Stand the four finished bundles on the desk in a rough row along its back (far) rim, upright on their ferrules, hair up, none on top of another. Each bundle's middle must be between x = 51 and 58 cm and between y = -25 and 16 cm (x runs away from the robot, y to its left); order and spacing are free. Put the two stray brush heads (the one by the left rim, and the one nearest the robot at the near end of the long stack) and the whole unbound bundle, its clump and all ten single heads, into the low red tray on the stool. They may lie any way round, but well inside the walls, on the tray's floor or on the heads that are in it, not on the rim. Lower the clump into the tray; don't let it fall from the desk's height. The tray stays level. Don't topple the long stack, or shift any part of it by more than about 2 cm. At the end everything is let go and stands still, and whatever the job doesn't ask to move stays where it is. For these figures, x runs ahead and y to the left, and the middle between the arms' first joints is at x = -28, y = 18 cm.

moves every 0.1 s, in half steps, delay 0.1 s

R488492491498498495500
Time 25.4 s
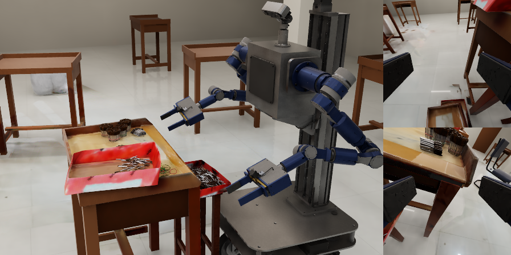C520 R465683774412537469457469585086e591663837 L533681584413537467466504594086e668665634

R478486484497494490500
R458468468493488485491
R444458454489484479491
R439452452489484477490
R437450452489484477492
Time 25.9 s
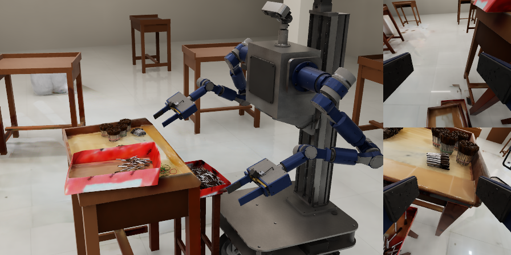C520 R456676766422547458446484582076e569668840 L533681584413537467466504594086e668665634

R451458465492488487495e381496489
R467474480495492490500e426492488
R484490490498496493500
R494496500
R499502504
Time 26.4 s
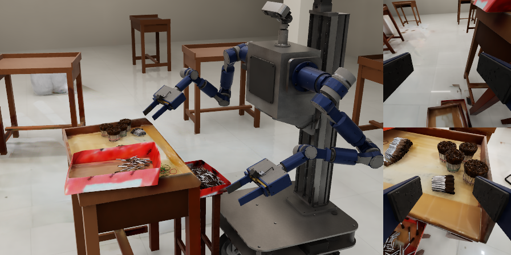C520 R447668758431552448438496578070e542668837 L533681584413537467466504594086e668665634

R499504504
R499504504
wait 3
R488500498498502499500e494502494
R457496491494504500500e473504475
R422494476490504498500e447504453
R397494456489504496500e420500433
R389494432491502495500e403488420
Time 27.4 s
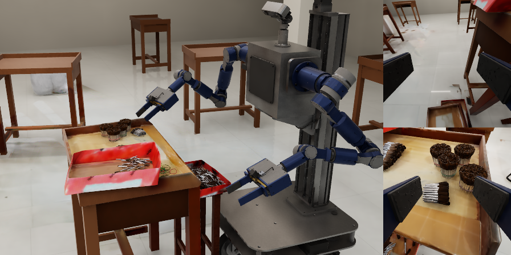C520 R435669755431551448440501580070e535668831 L533681584413537467466504594086e668665634

R395492413498498495500e398476416
R410486401503494497500e403464420
R429484404506492500500e417458429
R450484422506492502500e439462446
R470488453506494502500e463474467
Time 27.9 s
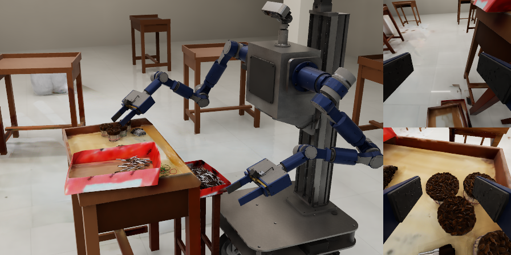C520 R411667732435554446437502578070e512661812 L533681584413537467466504594086e668665634

R487494483e485488488
R499498497
hold
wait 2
R495506496
R492514493
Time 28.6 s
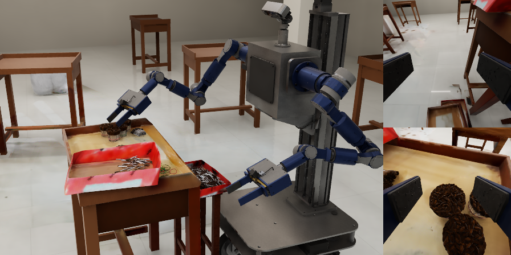C520 R408666728436554446436500577070e508659808 L533681584413537467466504594086e668665634

R494520494
R496520494
R497522497
R497522497
R499522497
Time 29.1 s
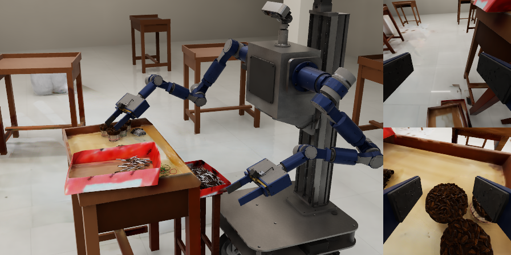C520 R406670727435554446436500577070e508659807 L533681584413537467466504594086e668665634

R501518498
R500516500
R500514500
R500508500498500499460
R500504500498500499460
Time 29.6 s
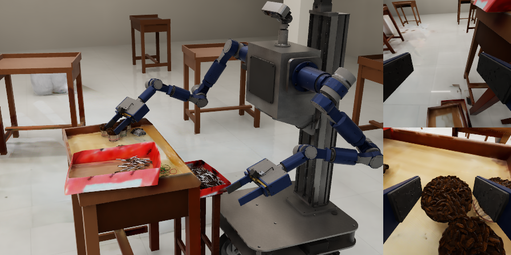C520 R406674726435554446436500577060e510660807 L533681584413537467466504594086e668665634

R500500500500500500460
R502500501500500500460
R500500500500500500460
R497488497
R496476492
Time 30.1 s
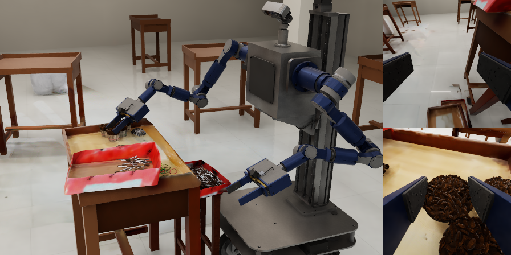C520 R406675726435554446436500577051e510660806 L533681584413537467466504594086e668665634

R488468474500506500490
R479460458499510502490
R484468462499506502490
R489478471500504500490
R493488485
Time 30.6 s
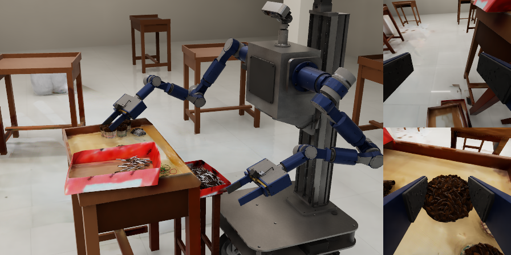C520 R403668719433554449440500580051e506658798 L533681584413537467466504594086e668665634

R499496496
hold
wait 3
R494500498e499498497
R481500495498502499490e494494487
R465500490496506501490e489488477
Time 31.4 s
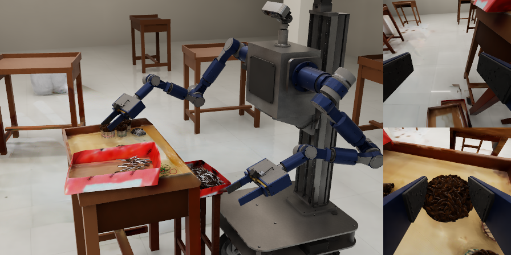C520 R402667718433554450441501580051e505656795 L533681584413537467466504594086e668665634

R454498481496506501490e485480465
R446500472496506499490e480472455
R446504461496506499490e479466448
R449506454497504501490e480460444
R458506444e481456442
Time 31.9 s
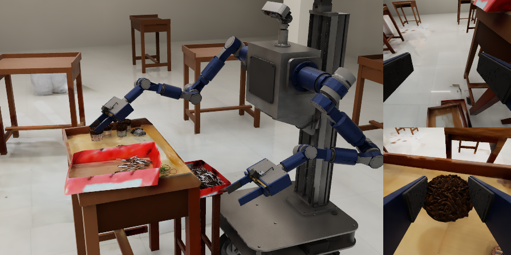C520 R388669710430553452445504584051e501649784 L533681584413537467466504594086e668665634

R469510438e483452441
R481508429501500498490e485448441
R492506427503498499490e488446445
R503508429504494501490e492450450
R509506433504494501490e496456458
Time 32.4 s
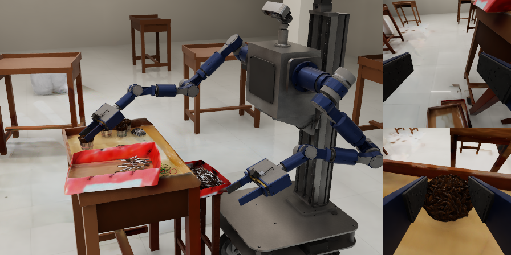C520 R382672693430554452445503583051e497637770 L533681584413537467466504594086e668665634

R514506443504494499490e498462465
R514500456504494501490e499472474
R508498473e500486487
R503500491e499494496
R500500500
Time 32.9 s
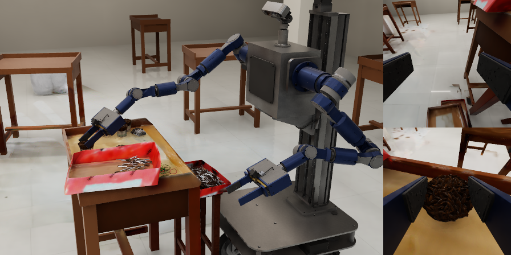C520 R385673682432555451442501581051e496629762 L533681584413537467466504594086e668665634

hold
hold
hold
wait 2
R500506500
R501512498
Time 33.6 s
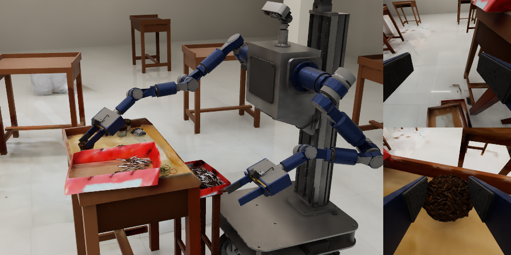C520 R385673681432555451441500581051e496629762 L533681584413537467466504594086e668665634

R501514498
R500516500
R500510500500500500514
R502504501500500500513
R502502501500500500506
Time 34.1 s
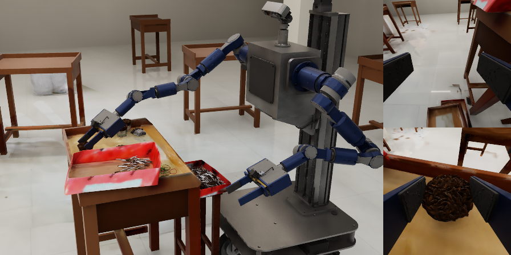C520 R384674681431554451442500581061e496628762 L533681584413537467466504594086e668665634

hold
hold
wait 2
R505494504
R512488509
R520480516
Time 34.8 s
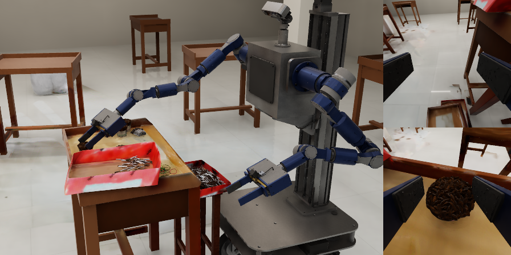C520 R386673681432553450441501581064e497631763 L533681584413537467466504594086e668665634

R527474520
R522480516
R517486512
R509494505
hold
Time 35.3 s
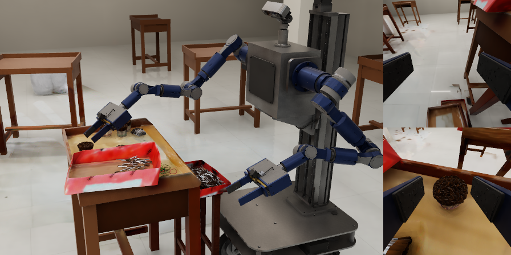C520 R391667685432553450441500581064e500639766 L533681584413537467466504594086e668665634

hold
hold
hold
R498502512498502499500e500506506
R492504540497504497500e501518522
R485508576495508496500e503530539
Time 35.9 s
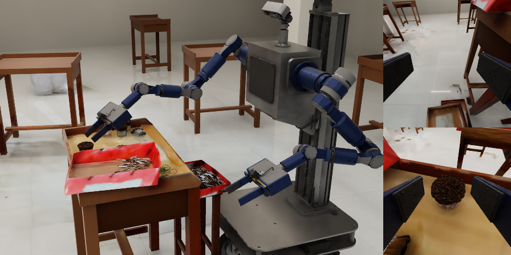C520 R391668687431553450442501581064e501641769 L533681584413537467466504594086e668665634

R483508606495510496500e505542555
R490508626497510497500e510548567
R500502636498510499500e514550578
R510498636500508500500e519546583
R520490626502506501500e521540582
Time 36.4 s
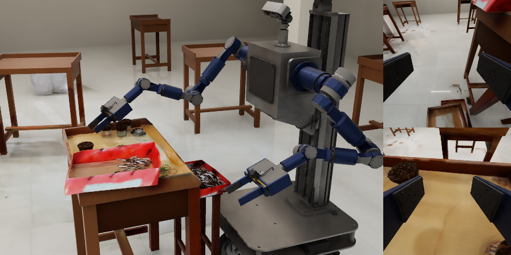C520 R389668718429553455449506586064e503652785 L533681584413537467466504594086e668665634

R531492609506502502500e523532577
R535492585507498505500e522526568
R529492560506498502500e518518551
R519496535e511508529
R509498512e505504510
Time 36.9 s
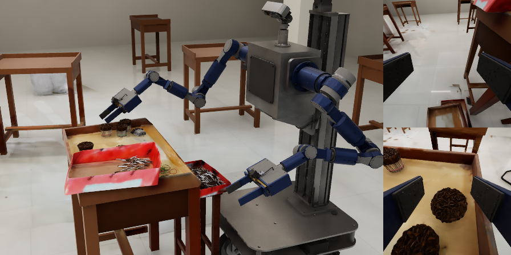C520 R396666741427554457450501587064e508659802 L533681584413537467466504594086e668665634

hold
hold
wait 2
R498510499501500503500
R496522501
R497526501
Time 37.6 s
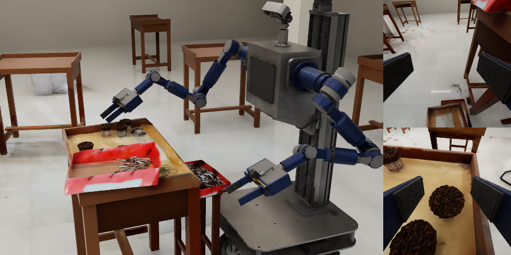C520 R396667742427553458450500587064e509660803 L533681584413537467466504594086e668665634

R498526499
R500526500
R500526500
R500522500
R501516498
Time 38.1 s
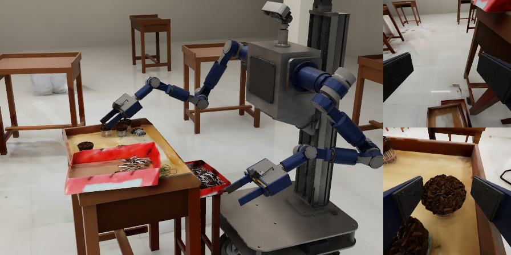C520 R396674743426553458450500587064e511662803 L533681584413537467466504594086e668665634

R500508500502500501460
R500502500502500501460
R500500500500500500460
R500500500500500500460
R500500500500500500460
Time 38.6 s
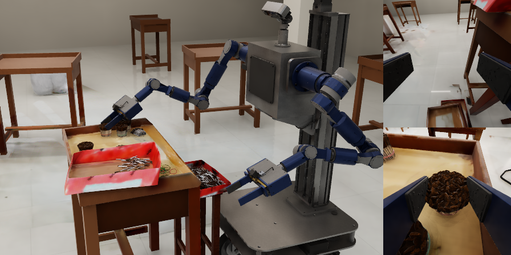C520 R396675743426553458450499587048e512663803 L533681584413537467466504594086e668665634

R498488495
R497476490
R491470473
R484462456500498500490
R486468461
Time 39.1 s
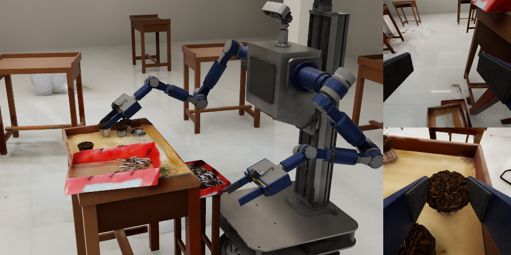C520 R395672739427555459450499586048e510661800 L533681584413537467466504594086e668665634

R489478472
R495490485
R498496495
hold
hold
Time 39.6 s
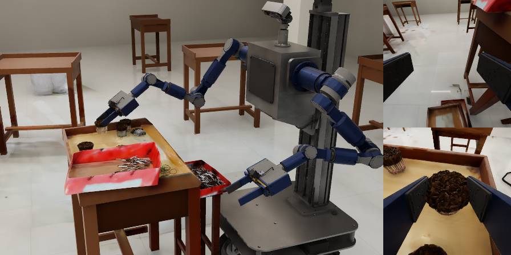C520 R393668734427554458449499586048e506657795 L533681584413537467466504594086e668665634

hold
R494500498e499498497
R481502489498502499490e492492487
R467506473496504499490e486482469
R459508460496504499490e482476455
R457510444496504499490e479468446
R459512430e479460441
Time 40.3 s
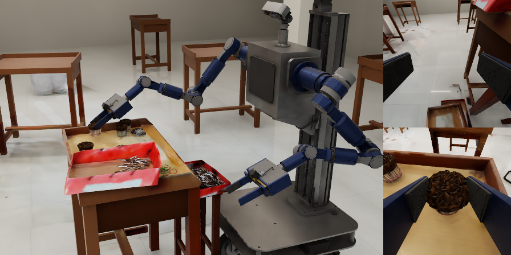C520 R385670727427554459452502588048e503653788 L533681584413537467466504594086e668665634

R469510421e479456439
R479508416500496500490e483454441
R491508414502494501490e486454444
R498502423502496501490e491458454
R502500441502496501490e493466466
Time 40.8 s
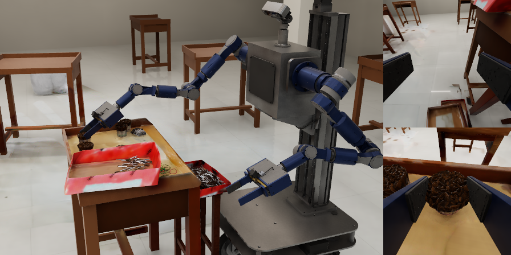C520 R379673706428554458450502587048e498642774 L533681584413537467466504594086e668665634

R505502463e497480480
R503500486e498492493
hold
hold
hold
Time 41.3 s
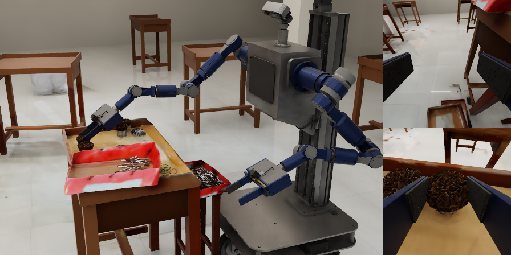C520 R380674699428555457449501586048e497638769 L533681584413537467466504594086e668665634

hold
R500506500
R498514499
R498516499
R501516498
R501508498502500501514
R502504501502500501513
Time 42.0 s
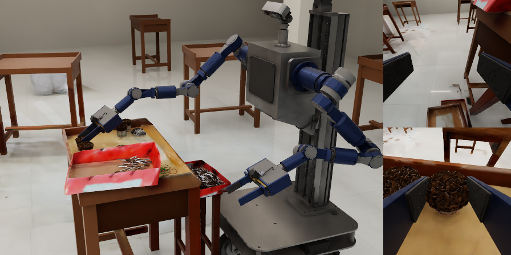C520 R379675699427554457449501586050e497638769 L533681584413537467466504594086e668665634

R500502500500500500507
hold
hold
hold
hold
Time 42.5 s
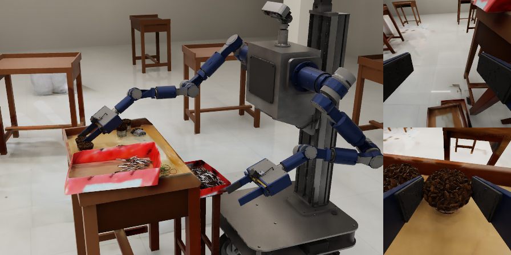C520 R379676699427554457449500586061e498638769 L533681584413537467466504594086e668665634

R507494505
R514488509
R519476513
R528472517
R522478515
R517488511
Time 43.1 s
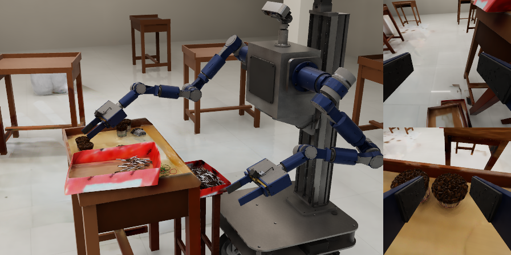C520 R384669701427553456449501586061e500643771 L533681584413537467466504594086e668665634

R509494505
hold
hold
hold
R501500503e501502503
R505500515498500499500e506512506
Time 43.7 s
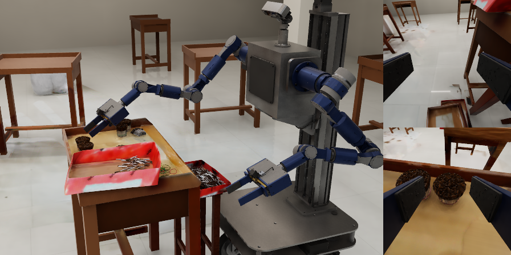C520 R386668702427553456449500586061e502646772 L533681584413537467466504594086e668665634

R512500530495502496500e516524510
R520500545491504495500e522534515
R524500562491504495500e529542519
R531502579493504495500e537548522
R537500590492506497500e544552525
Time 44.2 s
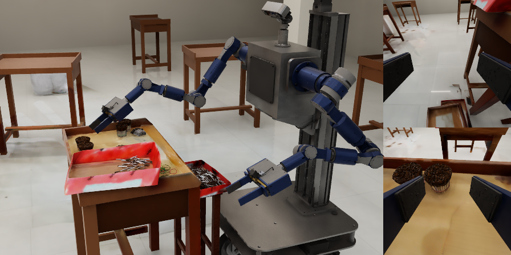C520 R391668714428553455451507587061e507653776 L533681584413537467466504594086e668665634

R547500600494506498500e549552529
R554500605498506499500e551550529
R559498607501506503500e553546530
R566500600506504502500e555542531
R565500590509504503500e549534529
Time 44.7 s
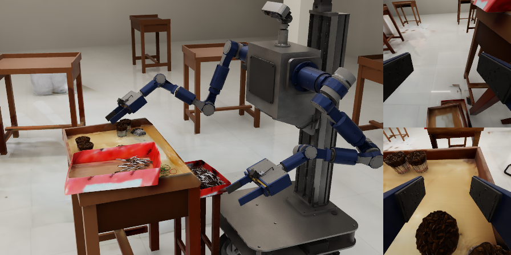C520 R404667742426552458456509589061e520666783 L533681584413537467466504594086e668665634

R564498576509502503500e545530527
R557500561510502502500e539522523
R544500544510502502500e528516517
R525500524e517510511
R510498508e507504505
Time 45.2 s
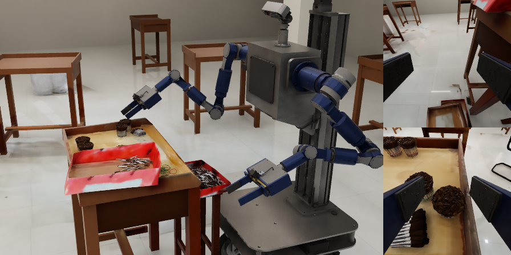C520 R418667758424554464458501591061e530672789 L533681584413537467466504594086e668665634

hold
hold
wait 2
R496508499
R491514495
R492518493
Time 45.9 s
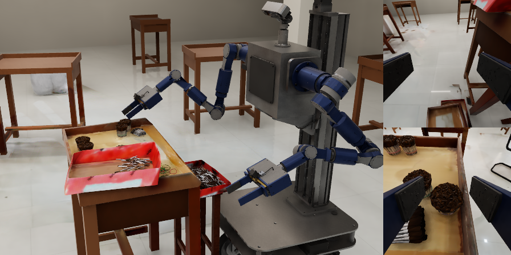C520 R418667759424554464458501591061e531673789 L533681584413537467466504594086e668665634

R494520494
R497518497
R500516500
R500514500
R500512500
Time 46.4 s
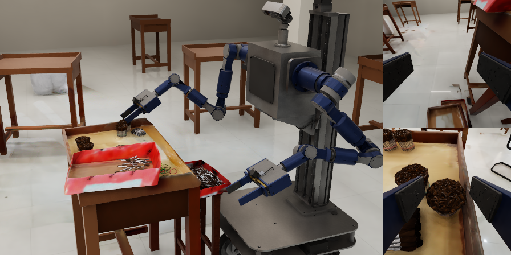C520 R417672759423554465458500591061e533674790 L533681584413537467466504594086e668665634

R500508500499500502460
R500502500499500502460
R500500500500498500460
R500500500500498500460
R500500500500500500460
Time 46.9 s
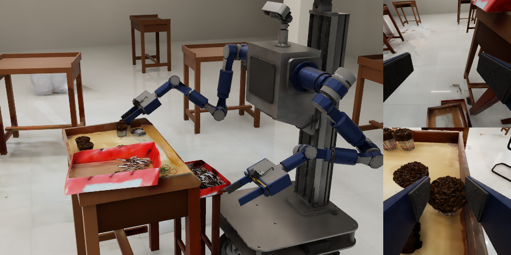C520 R417673758423553464458500591044e534674790 L533681584413537467466504594086e668665634

R496488499
R491474495500502500490
R475468487500506500490
R458462481500508500490
R464468483500508500490
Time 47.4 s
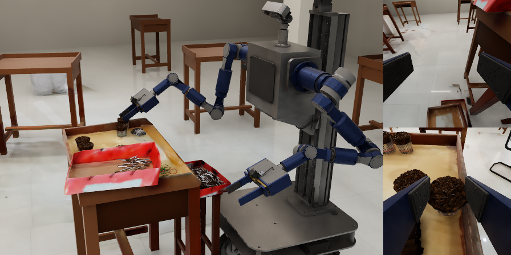C520 R414669757423554467460500592044e530672787 L533681584413537467466504594086e668665634

R472480488500506500490
R486490493
R496496499
hold
hold
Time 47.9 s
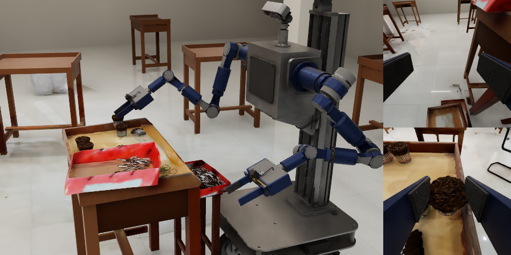C520 R409666755422554470464500593044e524669782 L533681584413537467466504594086e668665634

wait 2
R494500498e498498499
R482502491e491494497
R463502484497500501490e479486494
R447504476496500501490e469480493
R436506470496502499490e458472491
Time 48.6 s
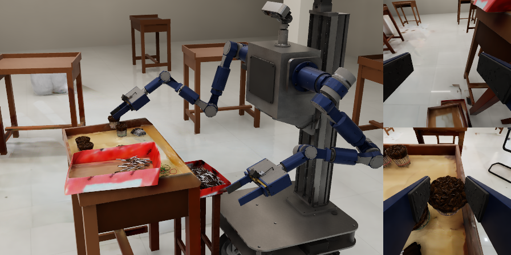C520 R403667752422554469464501593044e521666781 L533681584413537467466504594086e668665634

R429506468e452466491
R424506464498500499490e450460490
R424506462e448456490
R429506461e450454490
R435506463e454452492
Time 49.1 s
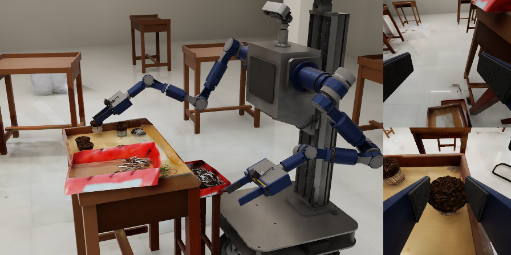C520 R384669742422554468464504593044e509656779 L533681584413537467466504594086e668665634

R441506468502500501490e456450493
R450502473504502501490e462452495
R458504481504502501490e467456497
R467502486504500501490e474462497
R476500489e480470497
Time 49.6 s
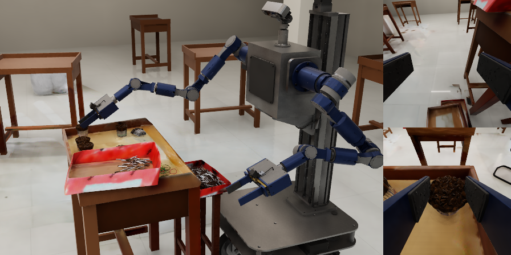C520 R370671734422554469465502594044e499645777 L533681584413537467466504594086e668665634

R487500495e488482498
R496500499e496494501
hold
hold
hold
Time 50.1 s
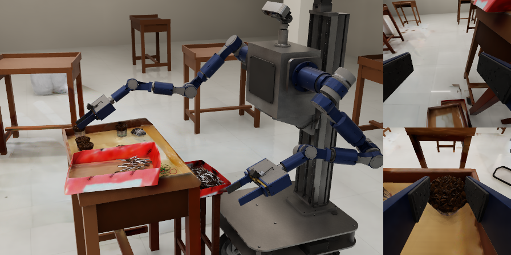C520 R368671733422554470465501594044e496642777 L533681584413537467466504594086e668665634

hold
R499508502
R499514502
R500516500
R500516500
R500510500502500501514
R500504500502500501513
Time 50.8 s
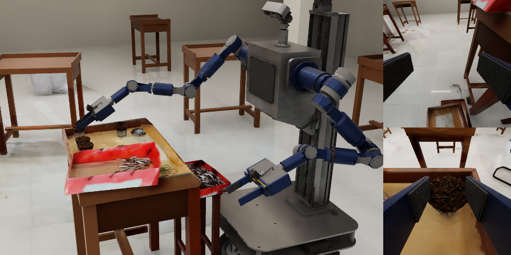C520 R367673733421554470465501594047e496642777 L533681584413537467466504594086e668665634

R500502500501500498507
hold
hold
hold
hold
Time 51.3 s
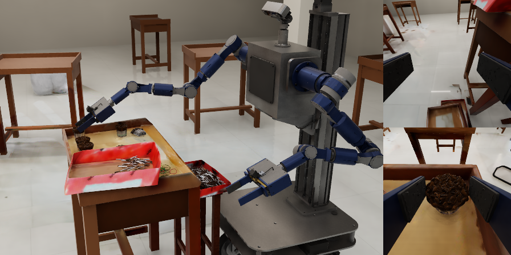C520 R367674733422554470465501594057e496642777 L533681584413537467466504594086e668665634

R511492504
R521488508
R521492508
R511498504
R509496503502500501505
R511494504502500501505
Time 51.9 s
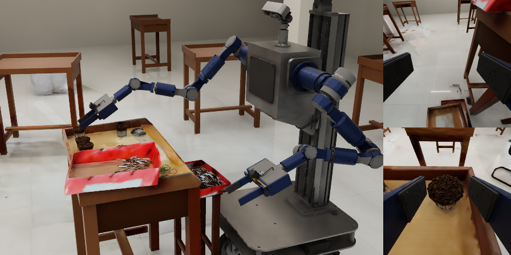C520 R370670735421554470465500594058e498645778 L533681584413537467466504594086e668665634

R509496503
R509496503
R508496503
R508498503
R509496503
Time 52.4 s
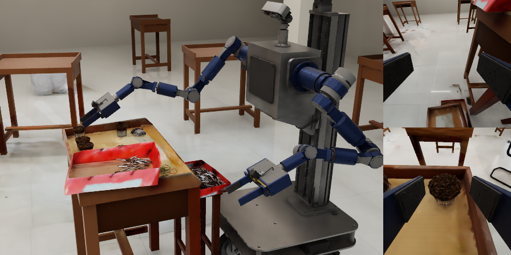C520 R373669736421554471465499594061e500647779 L533681584413537467466504594086e668665634

R506498502
hold
hold
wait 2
R504500501e501504503
R515500505e511514506
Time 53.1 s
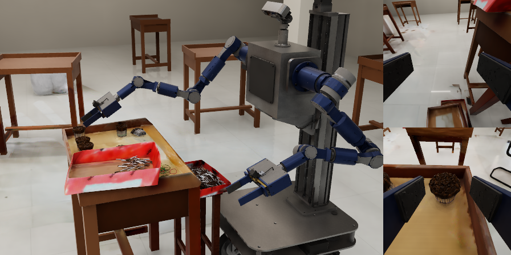C520 R374669736421554471465499594061e501649779 L533681584413537467466504594086e668665634

R531500509498498499500e521526508
R547500511e532538512
R560500511498498499500e541544515
R572500511e547548517
R583496511500496500500e555550520
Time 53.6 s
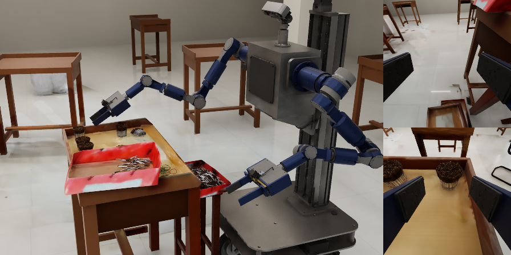C520 R386668738421554469464501593061e509657782 L533681584413537467466504594086e668665634

R590498511500494500500e556548522
R592498510500494500500e558544523
R586496508500494500500e553536519
R576498506502496501500e545528516
R560498505502496501500e536520513
